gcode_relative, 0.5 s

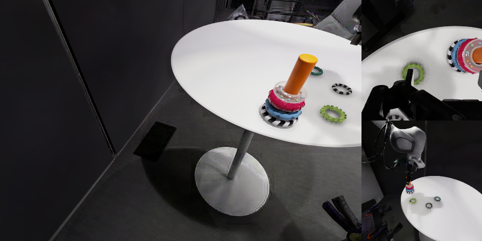R 466 -29 213, -15 31 -94, 70 71 13, 88. Camera 284 527 414, 62 -29 -73, -42 -91 1

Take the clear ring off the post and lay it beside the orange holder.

G91 G1 X39.4 Y23.4 Z-37.8 A7.9 B10.1 C-13.5 S88.0
